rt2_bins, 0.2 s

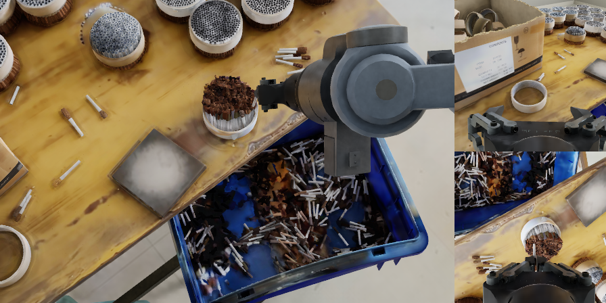R 475 -85 87, 47 21 -86, 11 95 29, 4. L 304 335 80, 79 -21 -57, -25 -97 0, 103. Camera 143 78 904, 31 -11 -95, -33 -95 0

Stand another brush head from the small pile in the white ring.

0 128 130 125 120 123 134 255 128 128 128 128 128 128 0
